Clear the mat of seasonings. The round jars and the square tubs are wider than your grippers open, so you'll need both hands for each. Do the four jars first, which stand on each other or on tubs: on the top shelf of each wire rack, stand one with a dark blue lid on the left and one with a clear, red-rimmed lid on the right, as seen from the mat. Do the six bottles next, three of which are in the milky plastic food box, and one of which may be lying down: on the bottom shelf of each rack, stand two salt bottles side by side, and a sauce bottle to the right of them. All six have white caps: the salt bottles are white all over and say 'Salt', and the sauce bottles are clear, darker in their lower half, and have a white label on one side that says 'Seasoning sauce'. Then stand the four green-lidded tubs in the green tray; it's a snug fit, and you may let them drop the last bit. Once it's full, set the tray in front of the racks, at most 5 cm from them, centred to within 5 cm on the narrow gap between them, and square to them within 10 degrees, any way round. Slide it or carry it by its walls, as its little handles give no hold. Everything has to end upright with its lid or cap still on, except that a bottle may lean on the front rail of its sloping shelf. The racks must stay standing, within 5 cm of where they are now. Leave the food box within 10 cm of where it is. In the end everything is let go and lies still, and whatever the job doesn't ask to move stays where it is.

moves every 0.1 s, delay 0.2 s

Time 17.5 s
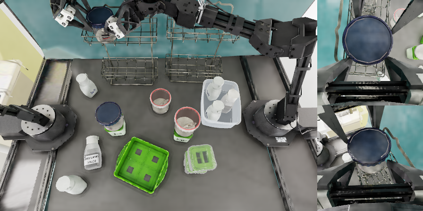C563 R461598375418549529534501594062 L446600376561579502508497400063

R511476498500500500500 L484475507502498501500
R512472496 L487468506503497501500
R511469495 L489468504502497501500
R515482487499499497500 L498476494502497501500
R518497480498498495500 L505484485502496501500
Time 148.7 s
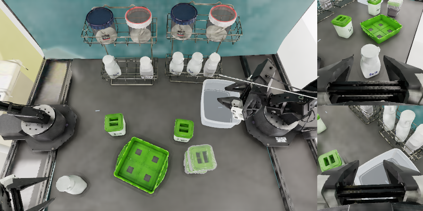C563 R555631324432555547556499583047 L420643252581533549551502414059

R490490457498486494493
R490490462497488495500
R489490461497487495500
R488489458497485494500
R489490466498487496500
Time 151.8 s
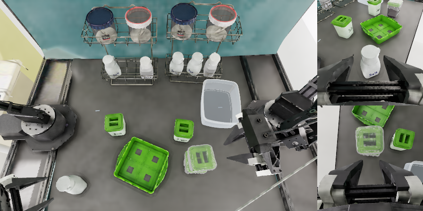C563 R548624274441581492488501599030 L420642253581533549551501414059

hold
hold
L505511504501500500500
L509521508503500499500
L512526511503500499500
L514524512
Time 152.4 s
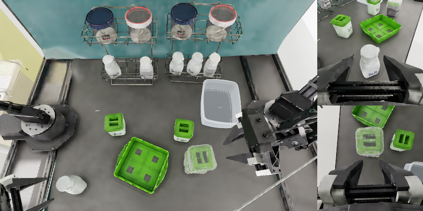C563 R548624274441580492488501599030 L421645253581533548550501414059

L516520513
L517517514
L517513514
L516510513
L510507510502498500468
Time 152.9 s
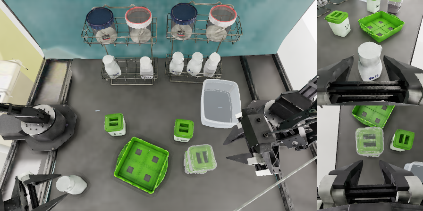C563 R548624274441580492488501599030 L427652256582532548550502413059

L505505508502499500468
L503504506502499499480
L502504505502499500488
L502504506502499500488
L502504506501499500488
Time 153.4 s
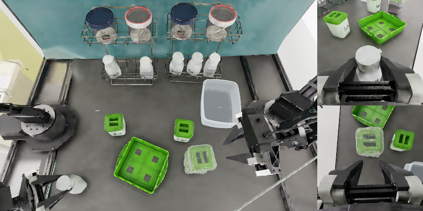C563 R548624274441580492488501599030 L429652257582532548550502414039

L501492503500499500490
L500479500498498500490
L499466499
L500457498
L500469497
L500482497
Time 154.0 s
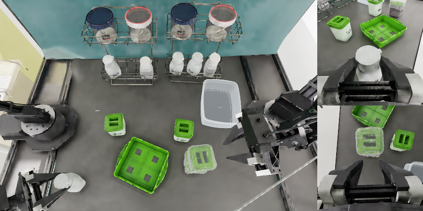C563 R548624274441580492488501599030 L429645258581532549551503414039

L500492496
L500493496
L500493496
L500494496
L501495497
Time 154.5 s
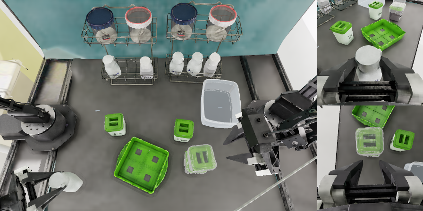C563 R548624274441580492488501599030 L429642258580532550552502415039

L500497498
L500498499
hold
hold
hold
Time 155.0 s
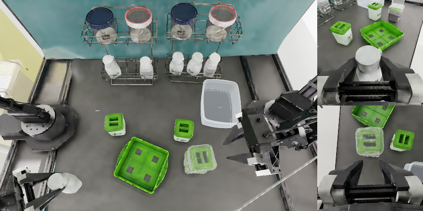C563 R548624274441580492488501599030 L429640258581533549552501414039

hold
L506495513500495501490
L511489526501490501490
L512490528502489500490
L514490532503487500490
L515489534503486500490
L516487538502485500490
L517489539502485500490
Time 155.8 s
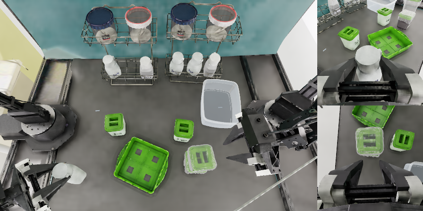C563 R548624274441580492488501599030 L435635267572532561564501423039

L517489539502486499490
L518490539503486499490
L511494527503491500490
L511496527502491500490
L513496532502491500490
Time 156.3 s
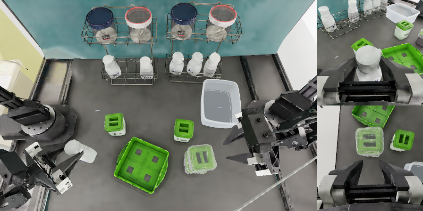C563 R548624274441580492488501599030 L441630281560531574578501437039

L517495539502488500490
L511498529502491501490
L511499528502492501490
L512500532502492501490
L515500540502489500490
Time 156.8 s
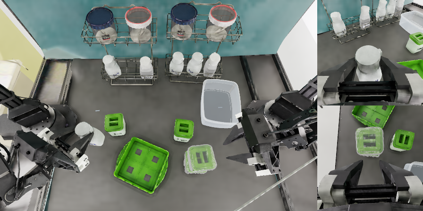C563 R548624274441580492488501599030 L447627294548531582586501449039

L511501530502492500490
L510502529502493501490
L511502532502493501490
L513502540502490501490
L509503530502493501490
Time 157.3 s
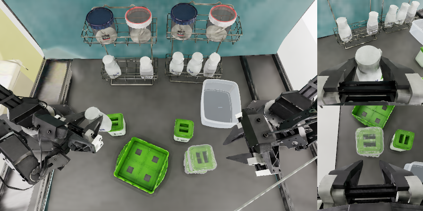C563 R548624274441580492488501599030 L453626308537530588592501461039

L510503528501494501490
L513504530501493501490
L516505538501491501490
L516505540502491501490
L516505539501492500490
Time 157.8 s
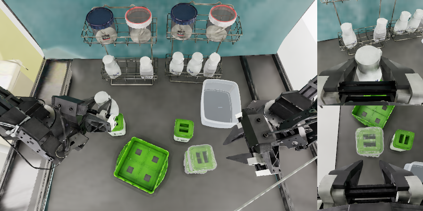C563 R548624274441580492488501599030 L457626321526529592596501472039

L515505538501492501490
L515505539501492501490
L515505539501492500490
L514505537501493500490
L513505538501493501490
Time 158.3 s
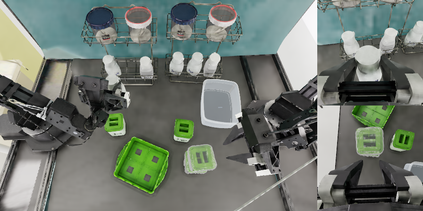C563 R548624274441580492488501599030 L463627341511529595599501488039

L513505538501494501490
L512505535501495501490
L510505536500496500490
L508504538
L507503533
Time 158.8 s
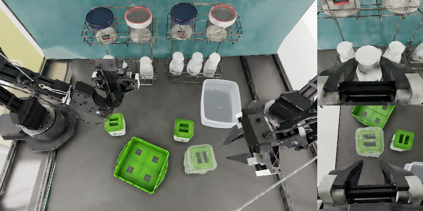C563 R548624274441580492488501599030 L467629357502528596600502498039

L505503534
L506504536
L505504527
L502511522501500501490
L502517517500501502490
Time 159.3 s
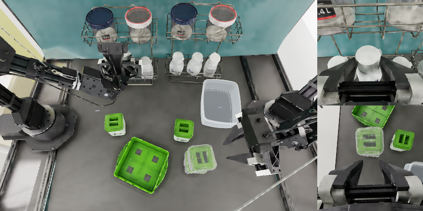C563 R548624274441580492488501599030 L467630372500529596600501499039

L501516513
L499518507
L499520501
L500520498500500501490
L500517497
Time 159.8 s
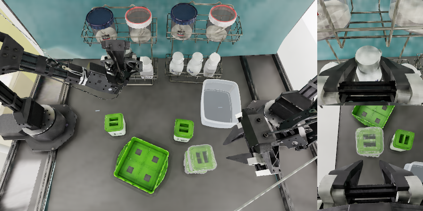C563 R548624274441580492488501599030 L468635377501528596600502499039

L499515496500500500490
L499514496
L499511496
L500511496
L500512497500500500490
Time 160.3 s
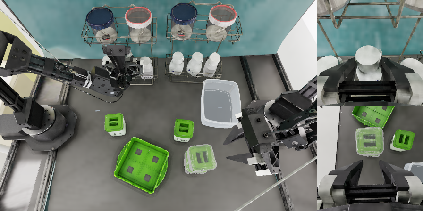C563 R548624274441580492488501599030 L467639377499528596600501500039

L500512497
L500509497
L500507497
L500505497
L500505497
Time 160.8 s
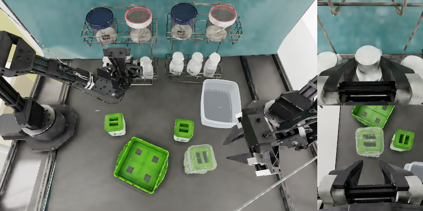C563 R548624274441580492488501599030 L467641377499528596600499501039

L500505497
L500504497
L500503497
hold
hold
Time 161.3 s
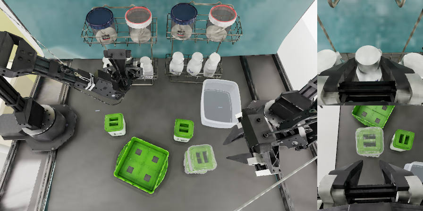C563 R548624274441580492488501599030 L467642376499528596600500501039

hold
hold
R500501500501500499500 L498503500500500502521
R500504500 L497506499500500503521
R500503500 L498504499500500502515
L499501499
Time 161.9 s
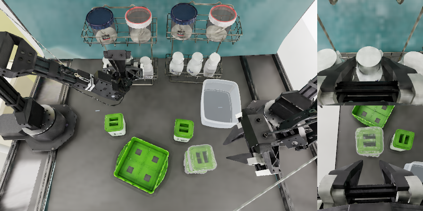C563 R548624274442581493488500599030 L467643376499528596600502500058

R505507501 L499495493
R510512503502500500500 L498491485499500500500
R512514503 L499484476
R513515501 L500481471499500498500
R506514500 L504482465498503499500
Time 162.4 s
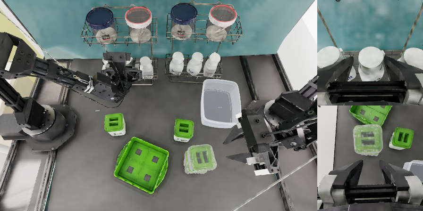C563 R549627275441581494489499599030 L466641372499528596600502500059

R499514500 L507485463496505500500
R497511501501500499500 L507488470496505501500
R496511502 L510491469494508502500
R495510502 L514493466492511502500
R496510502 L515494466492512502500
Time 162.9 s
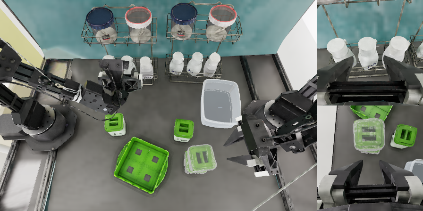C563 R550630275441581494488499599030 L468636358505531595600505493059

R497509502 L516494464492513502495
R498508503 L517494463492513503495
R499507503 L517493464492512502500
R500506503 L518493463492512502500
R500505503 L518493462492513502500
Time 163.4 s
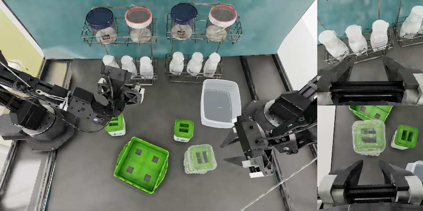C563 R548632275441581494488499599030 L474635342520542589596510474055

R500504502 L518493463493513502500
R501505503 L519494462493513503494
R501504502 L520496461493513504494
R500503502 L520496461492513504500
R500500500 L520497461492513504500
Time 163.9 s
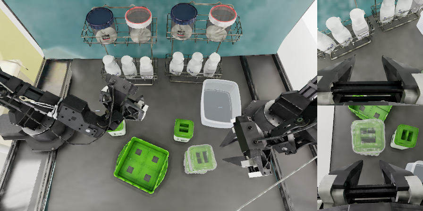C563 R548633275442581494488498599030 L480634328531551580589513457051

L521495460492513503500
L522494460493513502500
L523493459493513502495
L524493459493513502495
L524493459492513502500
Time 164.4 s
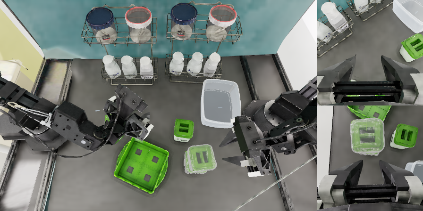C563 R548633275442581495488498599030 L489633310542561567577514438047

L517494471494509501500
L518494471494510501500
L521493467494512502500
L524492462493513502500
L524491460493515502494
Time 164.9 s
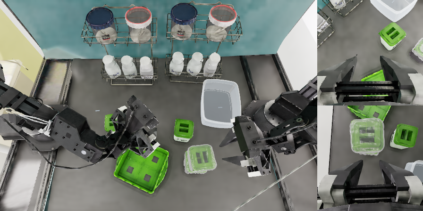C563 R548633275442581495488498599030 L495632298548567556567513427045

L526491459492516502494
L522491467493514501500
L523491470492515501500
L525491470492517502500
L521491479493512501500
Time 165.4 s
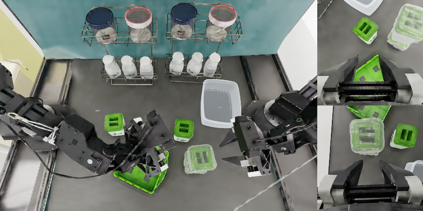C563 R548633275442581495488498599030 L505631283554575537546511412040

R499499500 L520490483493512500493
R500498499499500500500 L520489486494513500493
R499498498 L519489488494512499500
R499497498 L518492491494510498500
R499496498499499501500 L518492494495509498500
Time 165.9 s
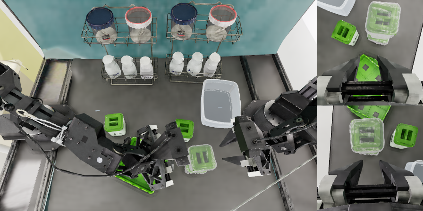C563 R548633275442582495489498599030 L511631274556580520525507403033

R498495498 L518493495495509498500
R499495498 L515492497496506498500
R498494498 L514492500496503497500
R498494497498500502500 L514494500497501496500
R498493498 L514494500497501496500
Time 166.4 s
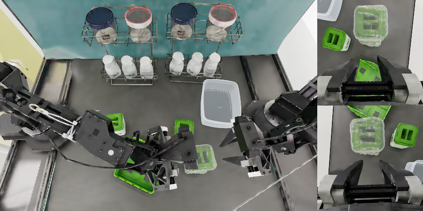C563 R548633275443582495488498599030 L515633272556582511514504401033

R499493497 L515493500497501496500
R499494498 L513492502497500496500
R499495497 L510491501497500497500
R499495498 L508489501498500497500
R499495498 L508488502498500497500
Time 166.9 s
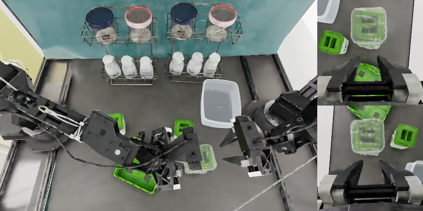C563 R548633275442581494488498599030 L517635271557582510512503401033

R499495497 L507488502498500496500
R499497498 L507488501498500496500
L506491501498499497500
L503493501
L502494500
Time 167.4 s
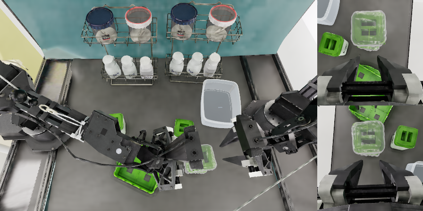C563 R547632275441581494489499599030 L519633272558581509512502401033

L500496499
L500496499
L500497500
L500497501
L500497501
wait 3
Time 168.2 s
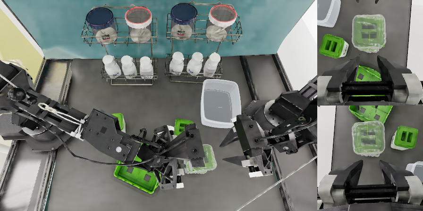C563 R547631275441580493488500599030 L519632272559580509513501401033

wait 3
R500512502501500499500 L500515501501500501500
R500524503502500498500 L501529503502500503500
R499532504502500498500 L502537504502500503500
R497534505502500498500 L502541504502500504500
R494525504 L506531503502500503500
R491517505 L508522502501500502500
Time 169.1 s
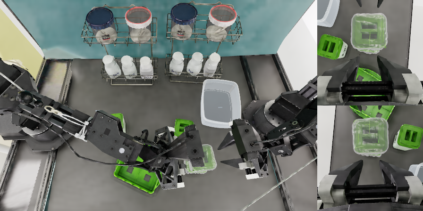C563 R547638273441580492486500599030 L521638272559580508513501401033

R491510505501502499500 L509515502
R490506503500502499500 L510510500
R492503503 L508509501
R492501503 L506507502
R494500504500502500500 L504507502501500501500
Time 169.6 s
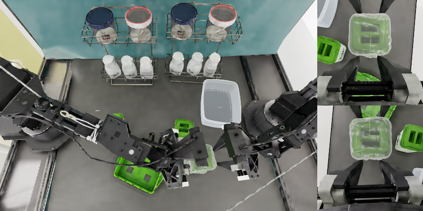C563 R543641273442581492487500599030 L524641273559580508514500401033

R494500505 L503507503
R494499505 L504505504
R494498505 L504502504501500500500
R494495505500502502500 L504498504500500499500
R494493506500502502500 L504493503
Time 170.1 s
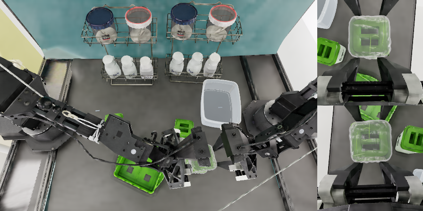C563 R543641273442581492487501599030 L525641273559580508514500401033

R494490505 L505488504
R494487505500502502500 L505484504500500497500
R493483505500502502500 L504480504500500497500
R493480505500502502500 L504477504500500497500
R494477505500502502500 L504474504
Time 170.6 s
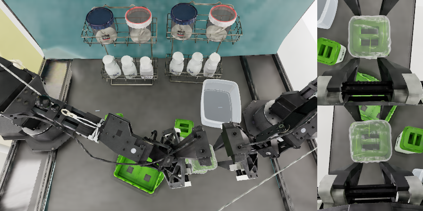C563 R543639273442581492487500599030 L525639273559580508514500401033

R494475505500502502500 L504472503
R495476505 L503475503
R496480504 L502477501501501498500
R496486504 L502483502
R496492503 L502488501
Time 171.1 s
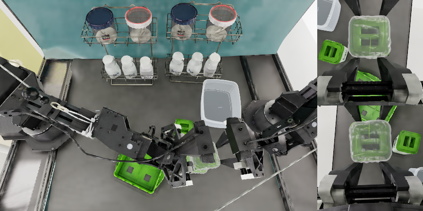C563 R543631273442581493488500599030 L524631273559580508514500401033

R496495503 L503494501
R496496503 L503494501
R495496503 L502495501
R496496502 L503495501
R496496503 L503495501
R496497503 L502496500
R496497503 L502495501
R496497503 L503496501
R496497503 L503496501
R496497503 L502496501
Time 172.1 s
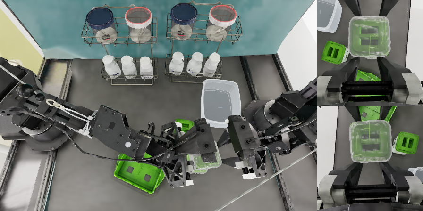C563 R543630273441581493488500599030 L525629273560580508513500401033

R496497503 L502497501
R496497503 L502496501
R496497503 L503497501
R496497503 L502497501
R496497503 L502497501
R490497504 L497500501501501500500
R485498504501502501500 L492503501501502500500
R476502504502505501500 L483507502502504500500
R470505505502507501500 L477512503502506500500
R463505504501509502500 L471514504502509500500
R460507505501511502500 L466516504502510501500
R457506504501513502500 L464518507502512501500
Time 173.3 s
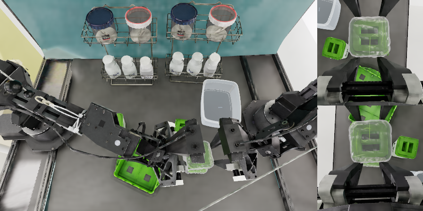C563 R537631273442581496492499600030 L518630273560580506509501400033

R455506504501515502500 L463518510502513500500
R455505505500516502500 L463519512501514501500
R455505507501517501500 L464519513500514501500
R456506509501517501500 L465521513500514502500
R457507510501517502500 L465522512500514501500
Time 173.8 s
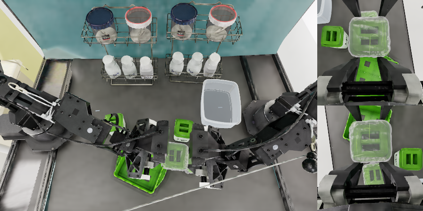C563 R518636271442581510515499599030 L500634275560579493485503401033

R460506511501515502500 L469523512500512502500
R463505513501514502500 L472523510499510502500
R471504513501511502500 L479522508499507502500
R476504514501509502500 L484520507499505502500
R486507514501507501500 L490524505499503503500
